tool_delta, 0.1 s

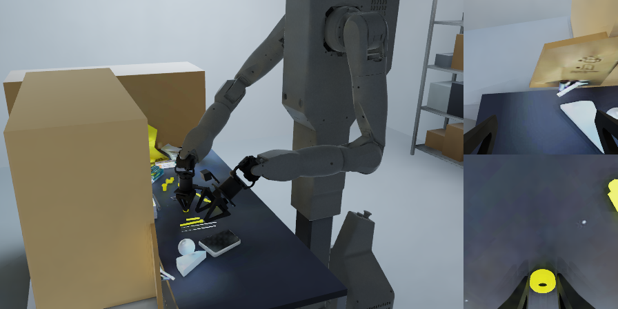R -193 852 1677, -1 100 1, -32 0 -95, 25. L -89 645 1224, -72 59 -35, -34 14 93, 89. Base. Camera 869, 0 34 94, 100 0 0

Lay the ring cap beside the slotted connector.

R502502501500500500512 L500500500 B500500500
